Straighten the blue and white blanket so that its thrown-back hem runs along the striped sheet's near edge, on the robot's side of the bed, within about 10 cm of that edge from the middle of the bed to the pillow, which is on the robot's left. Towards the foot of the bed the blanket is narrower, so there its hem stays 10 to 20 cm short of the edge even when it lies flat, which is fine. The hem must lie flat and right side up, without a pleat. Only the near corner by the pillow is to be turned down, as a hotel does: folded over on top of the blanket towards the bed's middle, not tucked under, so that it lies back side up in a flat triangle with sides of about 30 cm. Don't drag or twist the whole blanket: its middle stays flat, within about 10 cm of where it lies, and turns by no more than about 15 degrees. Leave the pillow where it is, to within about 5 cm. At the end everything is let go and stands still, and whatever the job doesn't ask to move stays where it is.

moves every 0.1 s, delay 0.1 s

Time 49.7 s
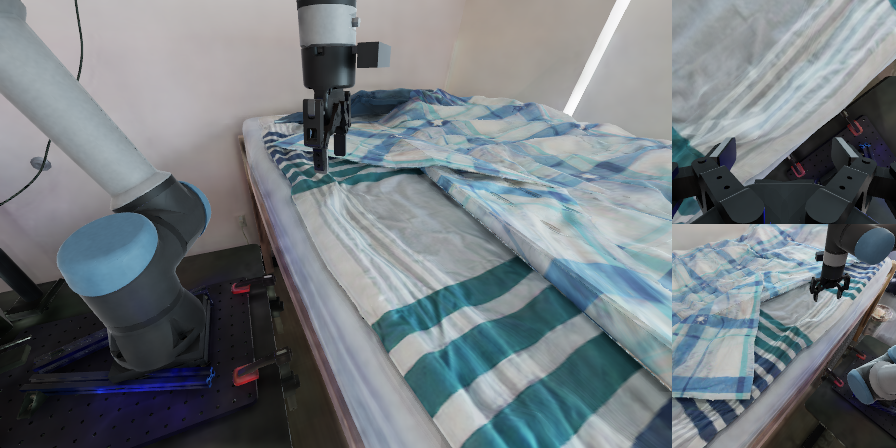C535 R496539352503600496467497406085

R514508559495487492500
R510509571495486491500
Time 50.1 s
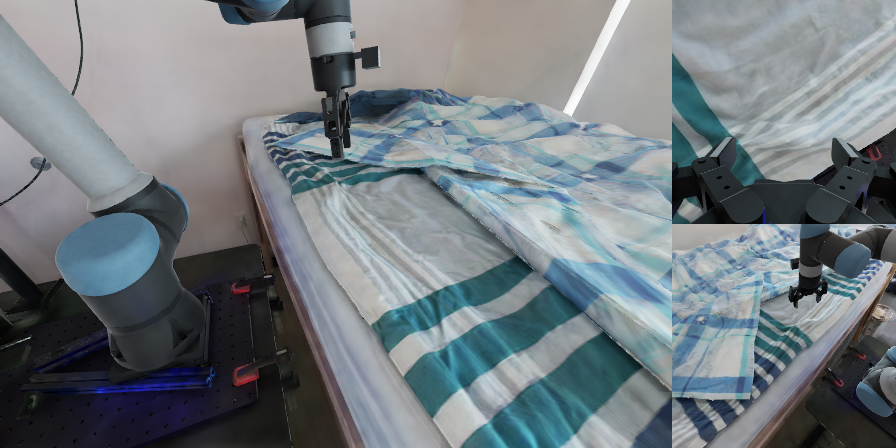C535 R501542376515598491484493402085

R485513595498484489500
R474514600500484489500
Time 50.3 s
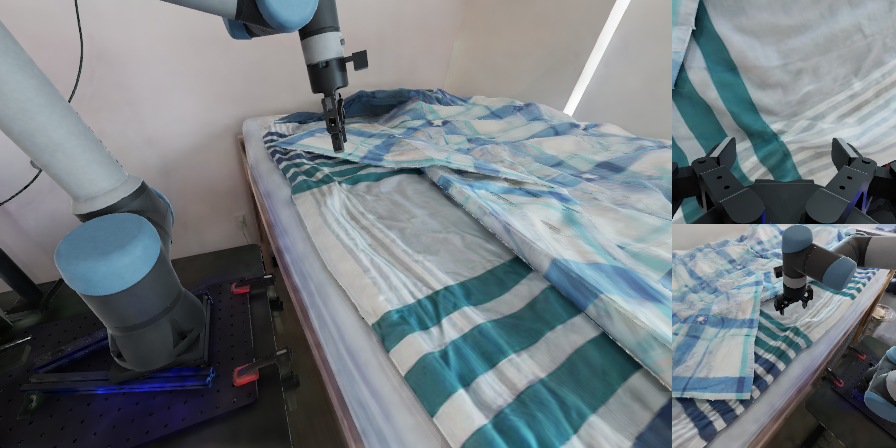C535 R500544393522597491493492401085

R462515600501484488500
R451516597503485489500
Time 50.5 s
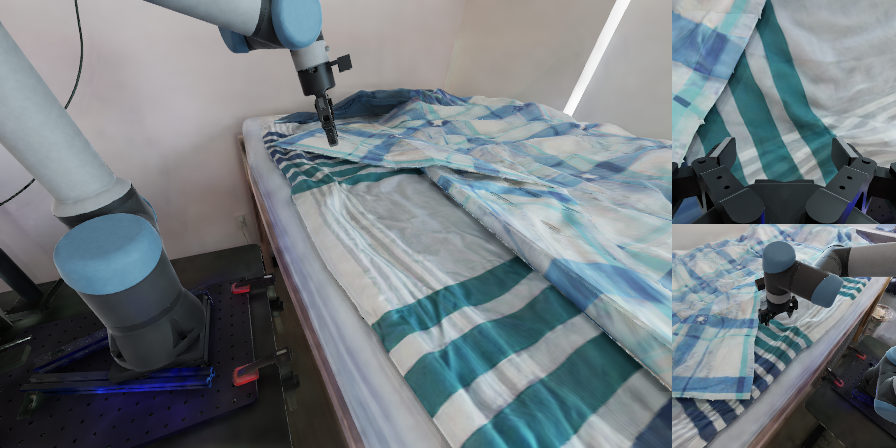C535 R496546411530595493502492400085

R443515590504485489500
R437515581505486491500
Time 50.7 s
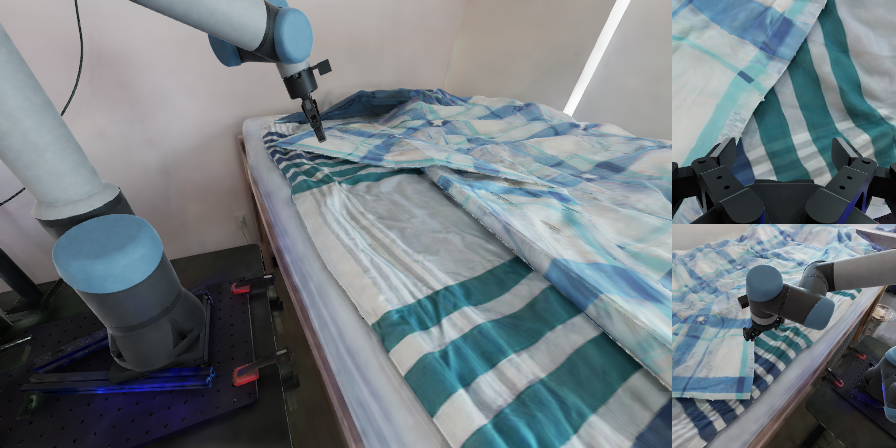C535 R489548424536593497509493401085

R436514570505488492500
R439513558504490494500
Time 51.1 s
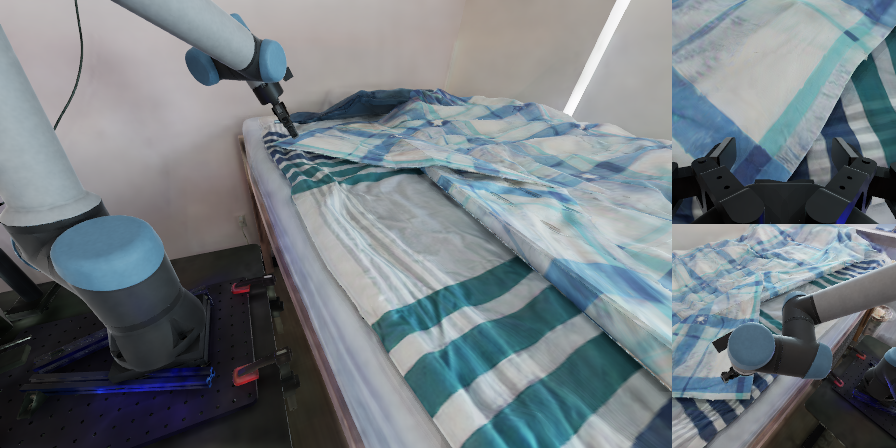C535 R465553454546588511526498403085

R473506519502496498500
R488504508
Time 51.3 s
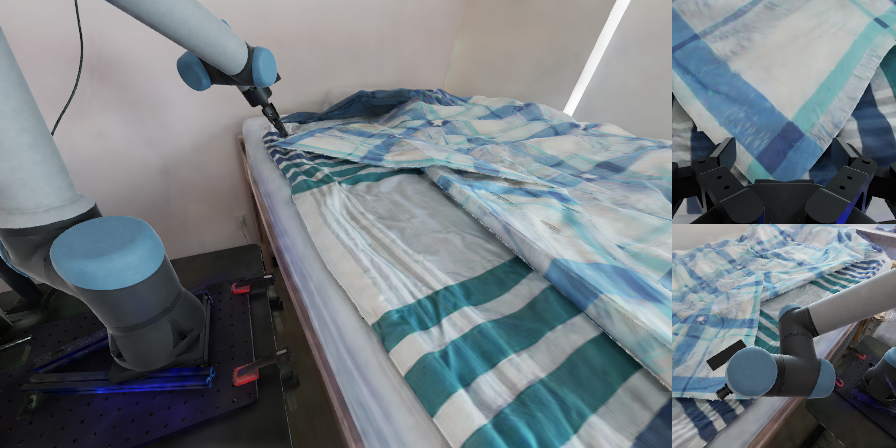C535 R457554459547587514529500404085

R497502502
hold
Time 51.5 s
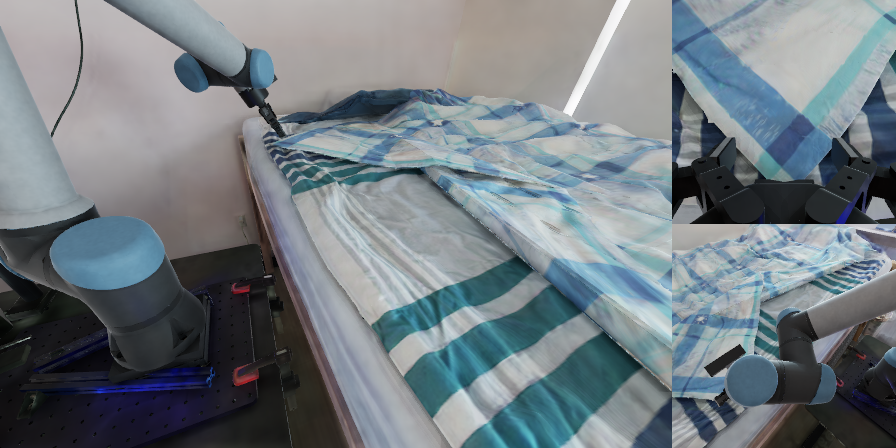C535 R456555460547587515530500405085

hold
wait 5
R499501499500500500462
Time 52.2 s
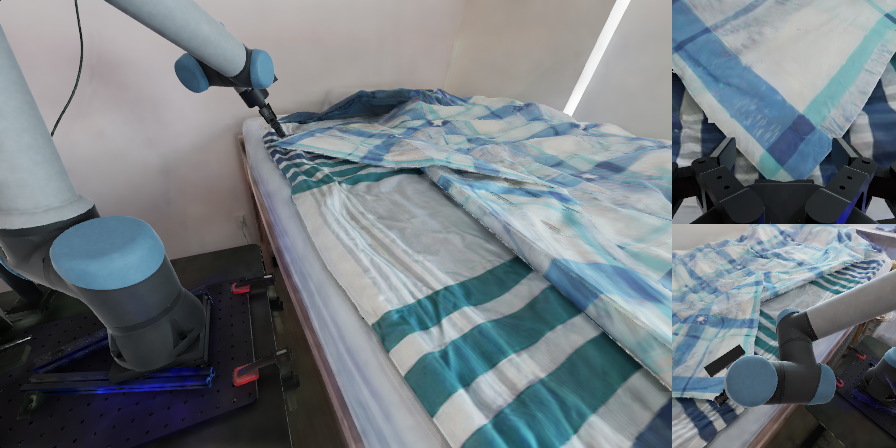C535 R456555461547587515530500405085

R498502499500500500462
R498502498500499500464
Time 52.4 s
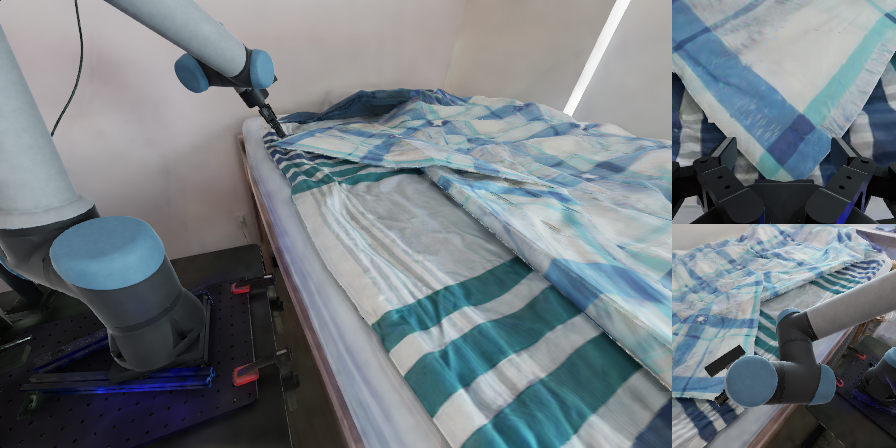C535 R456555460547587515530500405075

R498502499500499500479
R498502499500499500495
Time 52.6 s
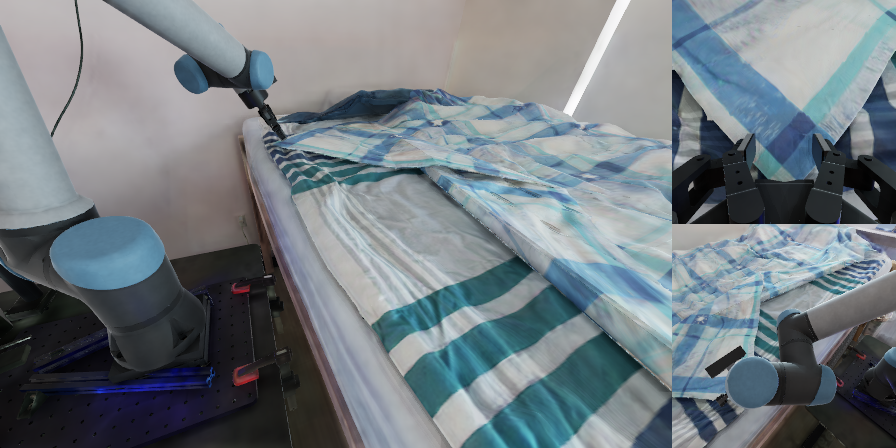C535 R455556460547587515531500405052

R498501499
R498501499
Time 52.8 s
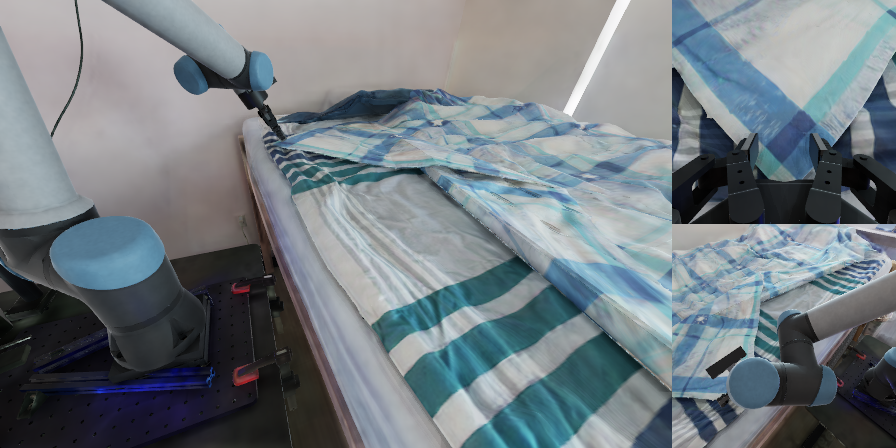C535 R455556460547587515531500405047

R498501499
R498501499501499499500
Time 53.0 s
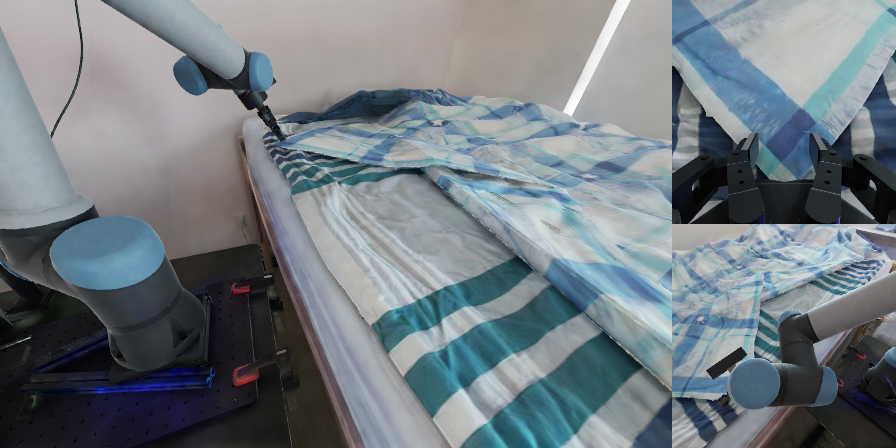C535 R455556460547587515531499405047

R498502498
R498502498
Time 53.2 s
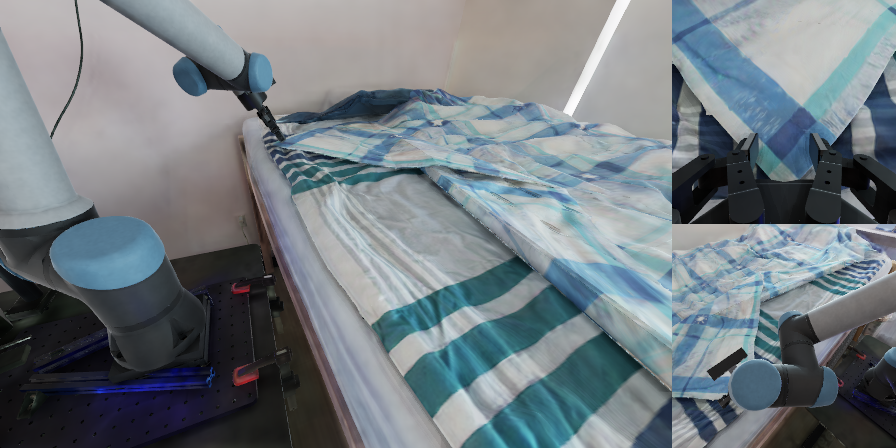C535 R454557460547587515532500405047

R498501499
R498500499
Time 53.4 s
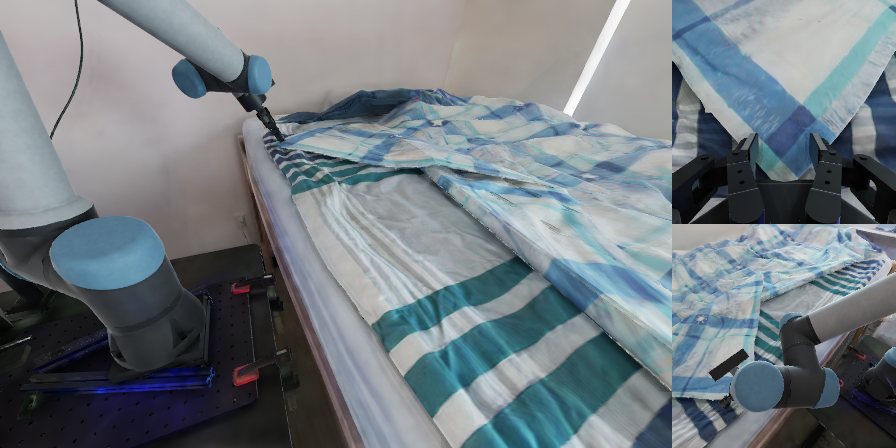C535 R454557460548587516532500405047

R499500499500499500500
R499501499
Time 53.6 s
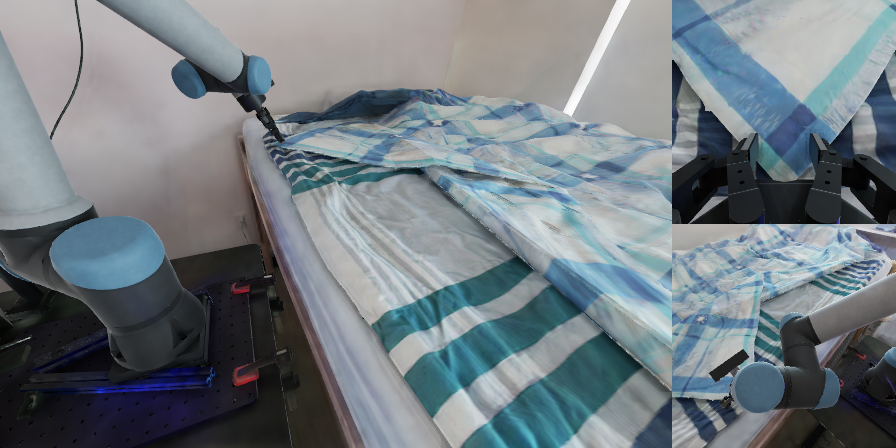C535 R454557460548587516532500405047

R498501499
R498501499
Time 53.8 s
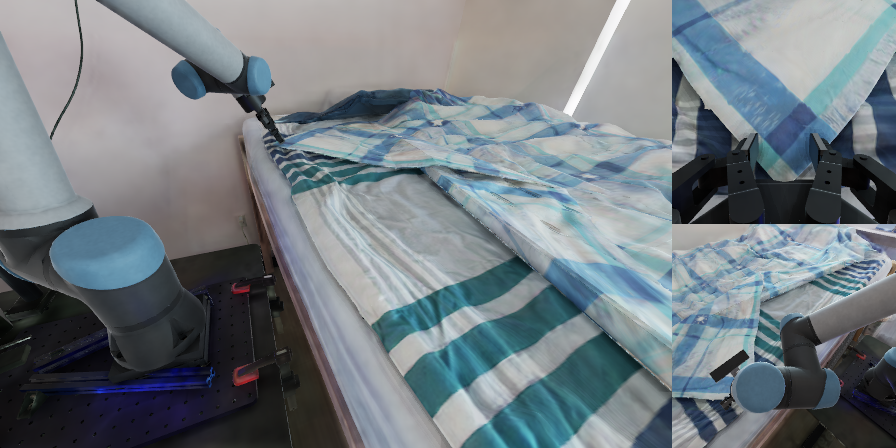C535 R453558459547587516533499406047

R498501498501499500500
R499501498
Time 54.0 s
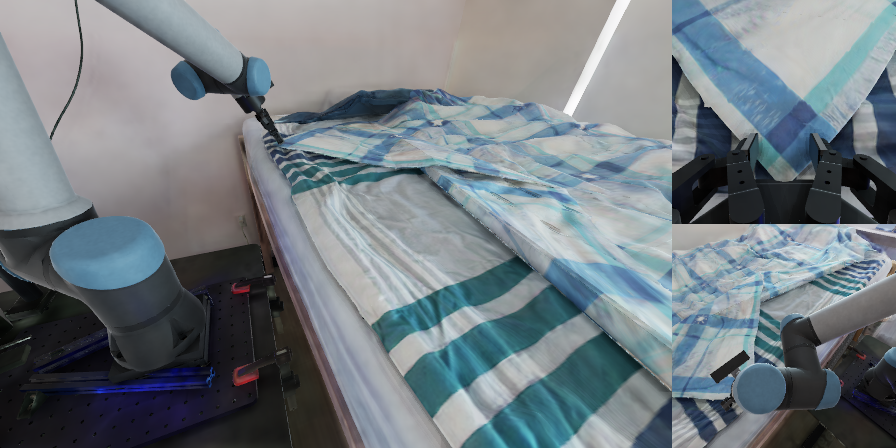C535 R453558459547587516533500406047

R498501498
R499501499
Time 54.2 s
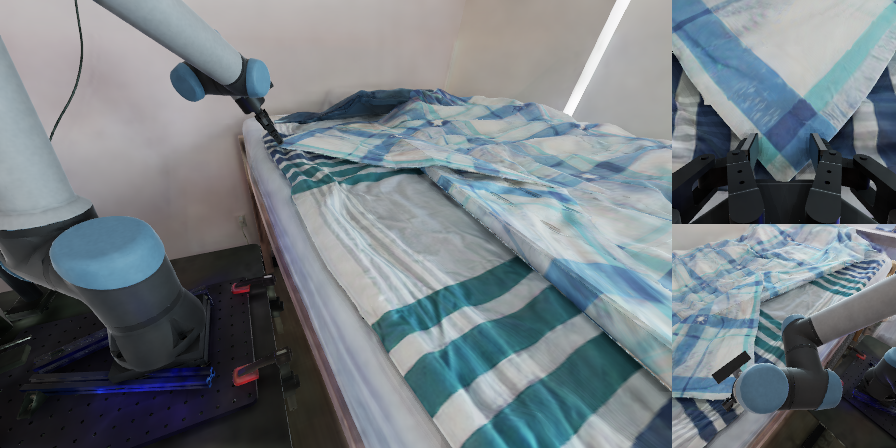C535 R453559459547587517534500406047

R500501500
R500502500
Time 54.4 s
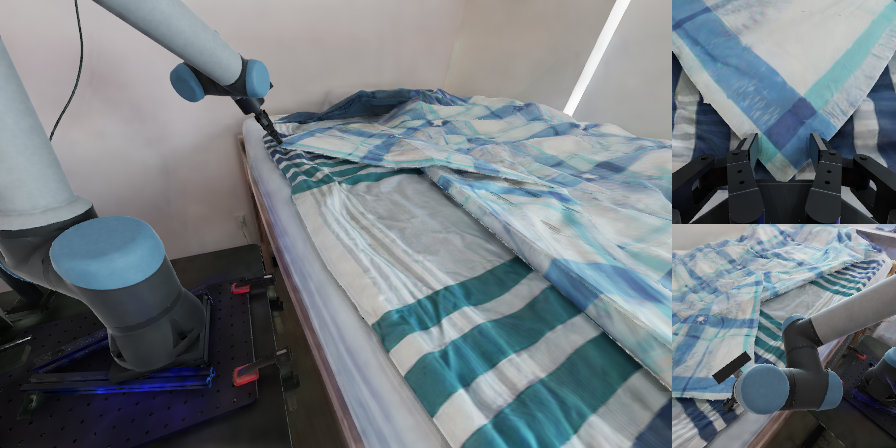C535 R452559459547587517534500406047

R500502500
R500503499
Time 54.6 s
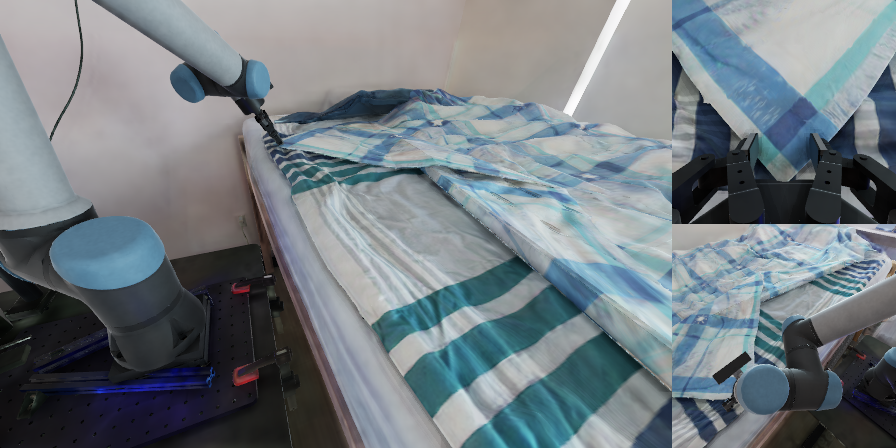C535 R452559459547587517534500406047

R501502500
R501503500
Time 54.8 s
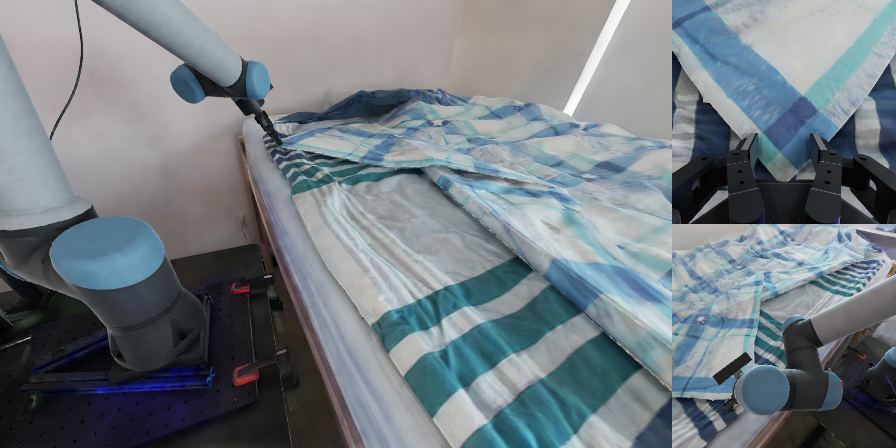C535 R452560459547586517534500406047

R501503500
R500503500
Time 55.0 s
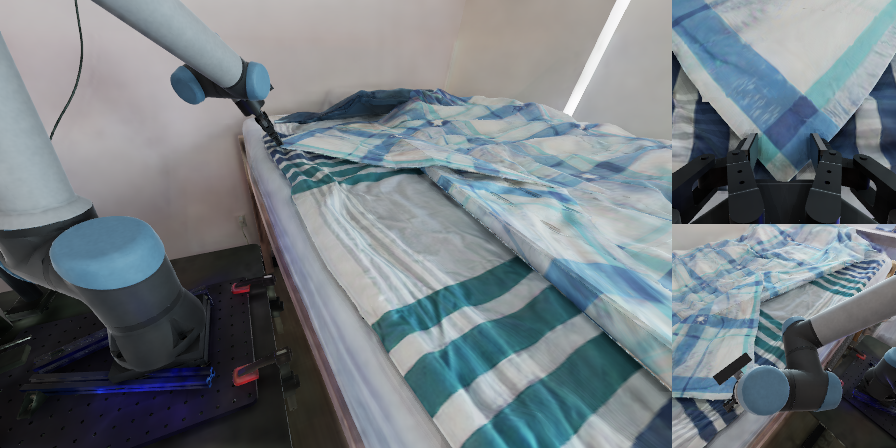C535 R452560459547586517534500406047

R500503499
R501503500
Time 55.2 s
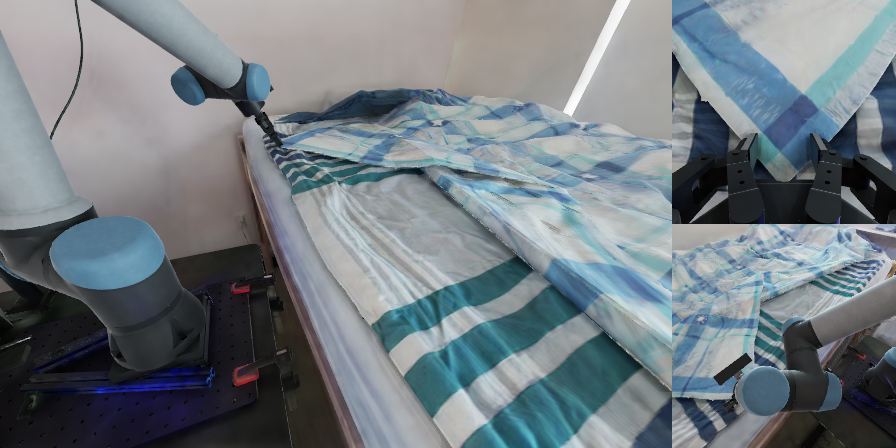C535 R452561459547586517534500406047

R501503499
R501503500
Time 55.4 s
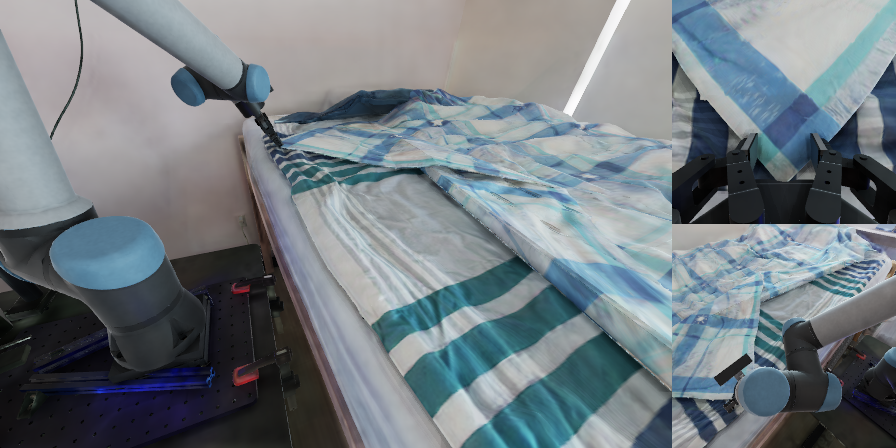C535 R452561459547586517534500406047

R501503500
R500500500
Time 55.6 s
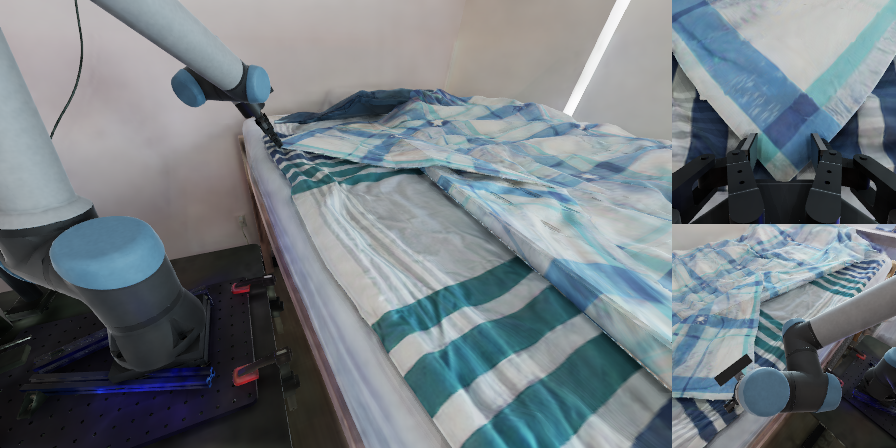C535 R452562459547586517534500406047

R500500500
hold
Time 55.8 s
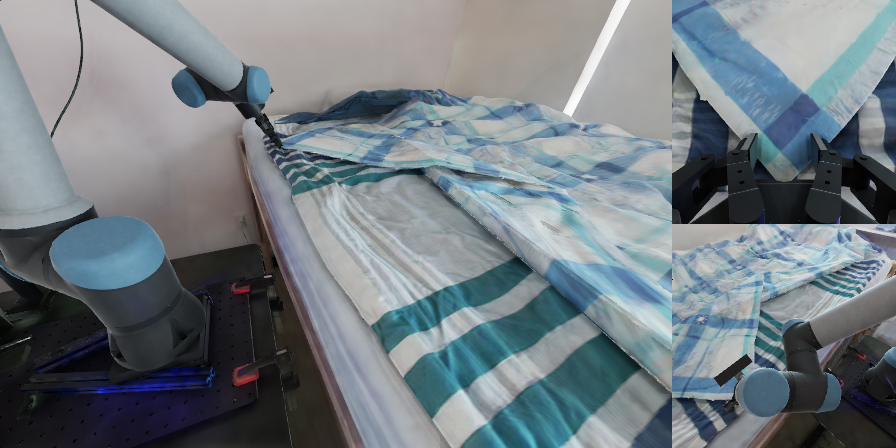C535 R452562459547586517534500406047

hold
R500500500500500500460
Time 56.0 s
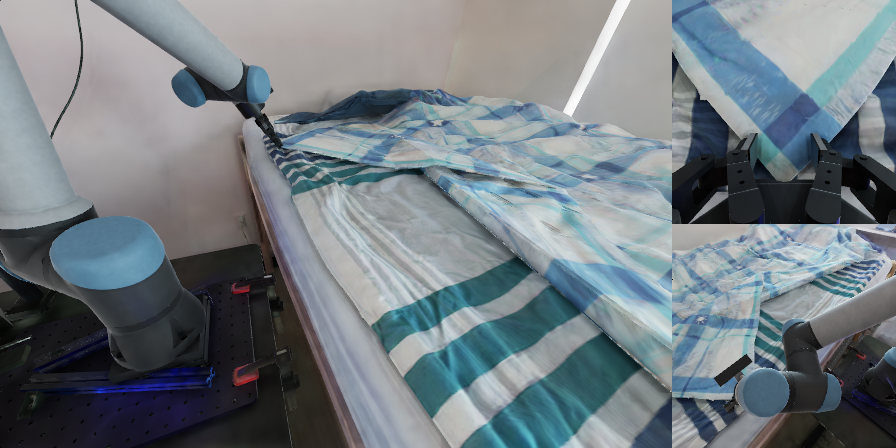C535 R452562459547586517534500406047

R500500500500500500460
R500500500500500500460
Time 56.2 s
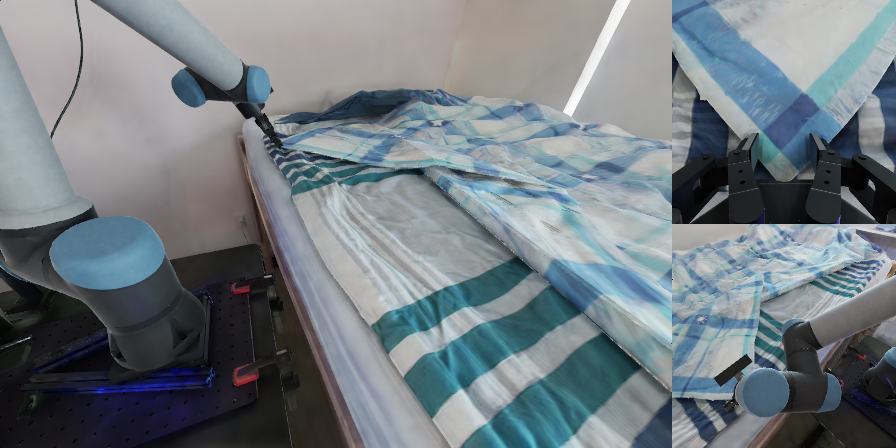C535 R452562459547586517534500406037

R500500500500500500471
R500501500500500500486
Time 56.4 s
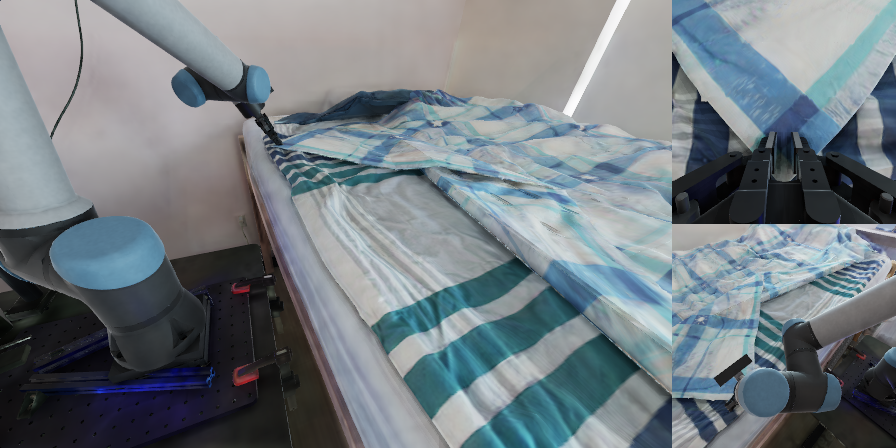C535 R452561459547586517534500406010

R500501500500500500494
R500501500500500500494
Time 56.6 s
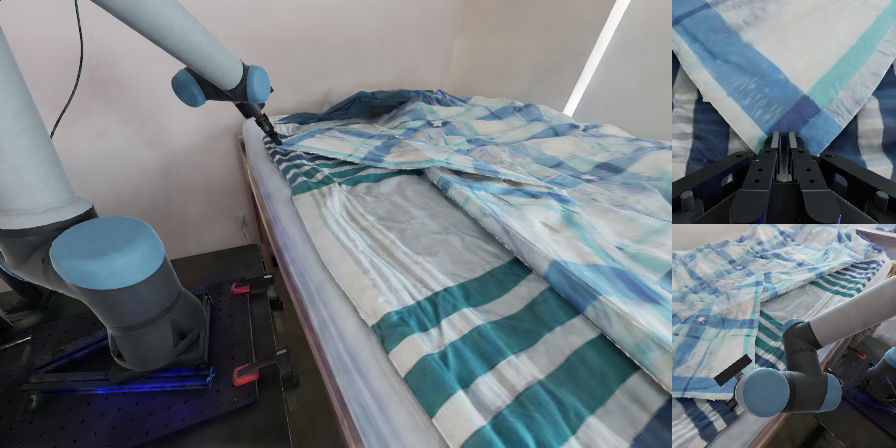C535 R452561459547586518534500406006

R500501500500500500494
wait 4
R495495507499502504494
R489490514499505507494
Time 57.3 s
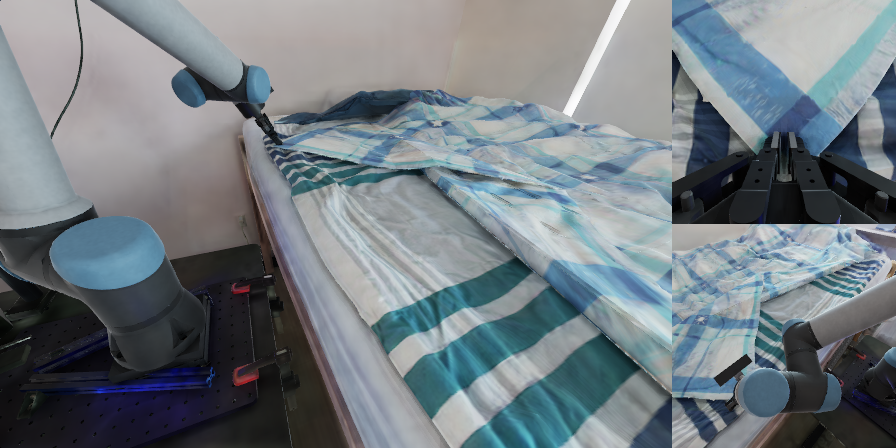C535 R452561459547586517534500406006

R481480526498508512494
R477476532498510515494
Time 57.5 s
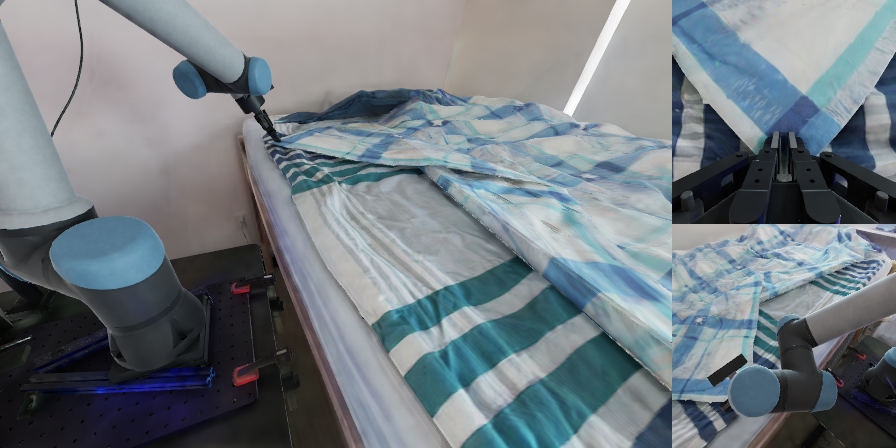C535 R450559462543589515530501405006

R474471538498511517494
R474471538498512517494
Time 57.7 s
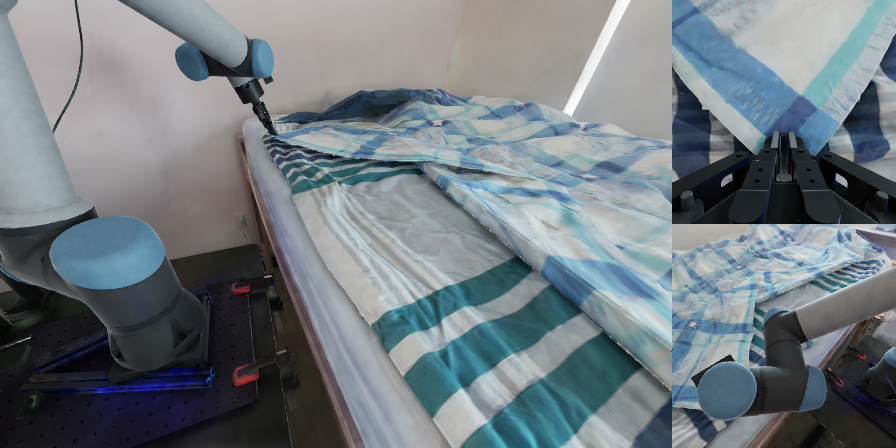C535 R447556467537592512526502403006

R473471538498512516494
R473471537498512517494
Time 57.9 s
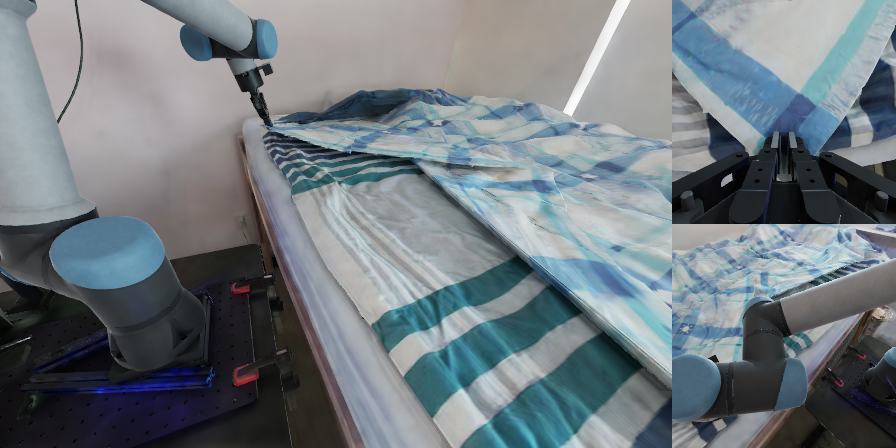C535 R443551474528596508518503402006

R473471537498511517494
R473471537498511517494
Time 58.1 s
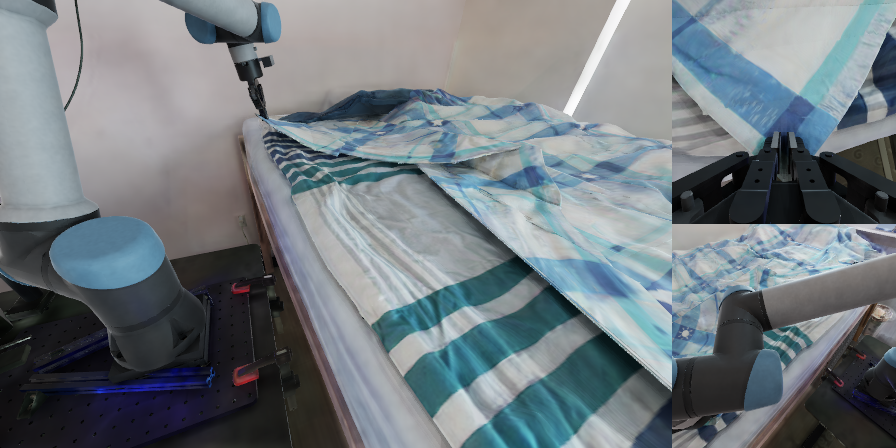C535 R437544482516599504508503400006

R474471538498511517494
R473471538498512517494
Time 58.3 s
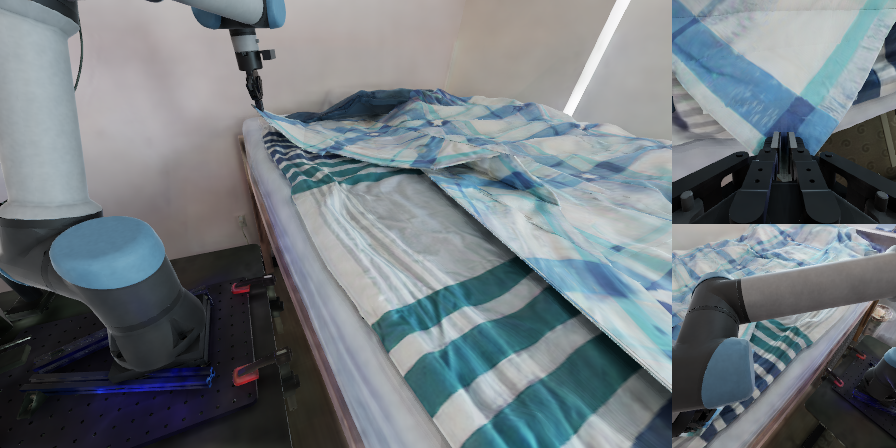C535 R432539489505600502501502400006

R483481524499508511494
R493492510499504504494
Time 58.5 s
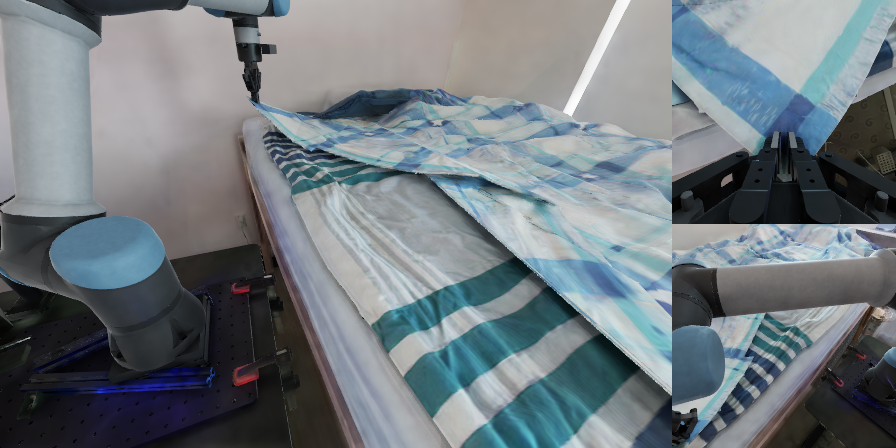C535 R428534495495600501494501400006

hold
R500498501
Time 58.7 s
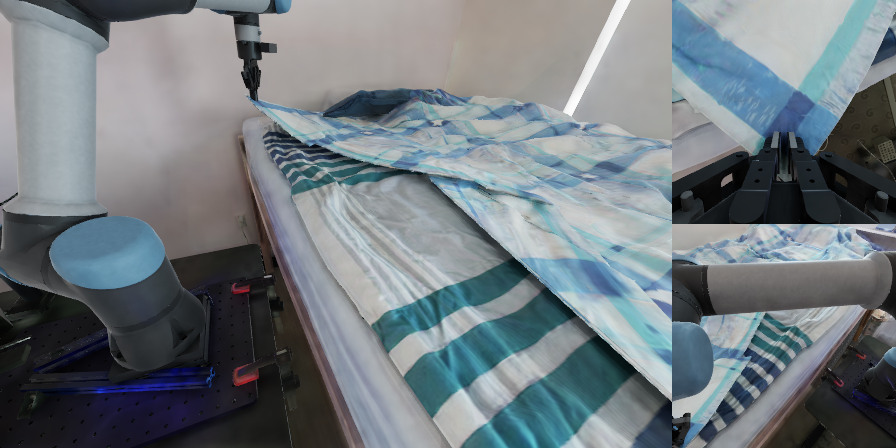C535 R427534496493600500492500400006

hold
hold
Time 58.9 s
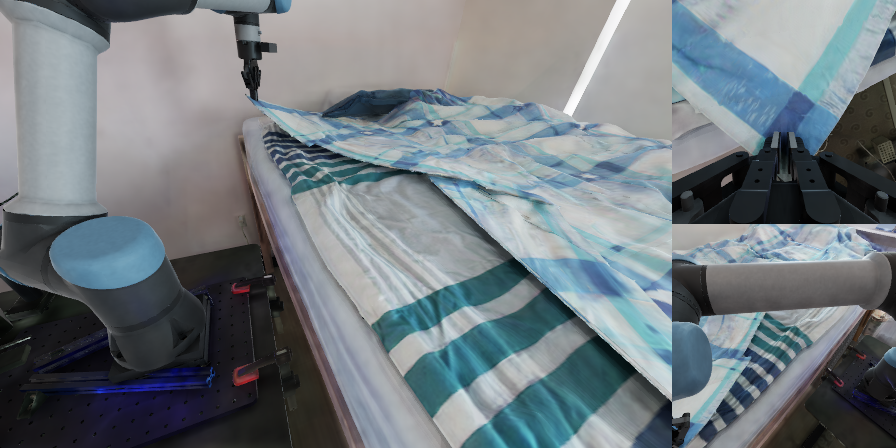C535 R427533496494600500492500400006

hold
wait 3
R497502507502502502494
